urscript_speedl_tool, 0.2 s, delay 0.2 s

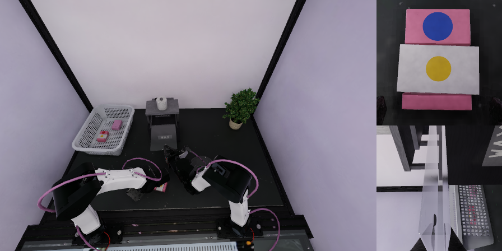R -97 698 451, -54 0 84, 0 100 0, 8. L -234 826 301, -45 84 30, 56 0 83, 80. Camera 847, 2 76 65, 100 -2 0

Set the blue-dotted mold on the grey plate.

speedl(in_tool([0.000, 0.000, 0.000, 0.00, 0.00, 0.00]), a=5) # right
rq_move(255) # right
speedl(in_tool([0.002, -0.001, 0.000, 0.02, 0.04, 0.01]), a=5) # left
rq_move(85) # left
